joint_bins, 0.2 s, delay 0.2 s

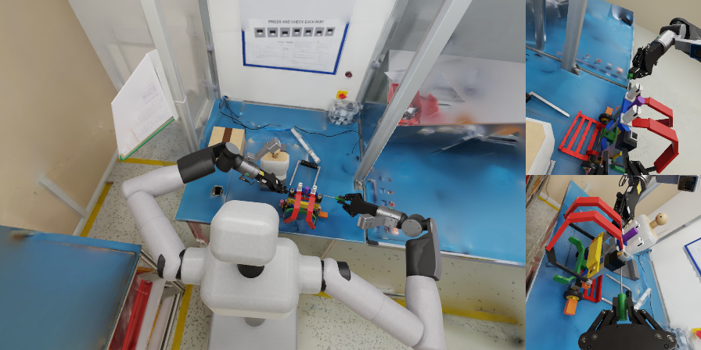R joints -70 60 69 -112 38 -37 60, 316 -306 192, 49 79 -36, 69 -10 71, 12. L joints -85 40 83 -105 -95 47 -22, 350 -90 183, -12 -81 -58, -91 -13 38, 21. Camera -199 -34 1173, 52 3 -85, 7 -100 1

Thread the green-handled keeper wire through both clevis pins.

132 127 125 125 126 131 128 0 128 128 128 128 128 128 128 72
